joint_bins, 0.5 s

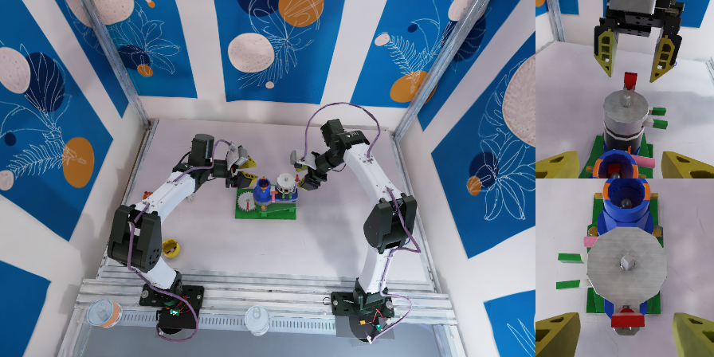R joints 17 110 106 -73 -37 -71, 359 -94 204, -2 63 -78, 100 4 1, 55. L joints -15 91 65 -8 61 27, 349 65 241, 15 -95 -28, -98 -18 6, 48. Camera -165 18 991, 55 0 -84, 4 -100 3

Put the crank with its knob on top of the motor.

123 130 144 116 128 123 152 141 121 127 89 101 114 153
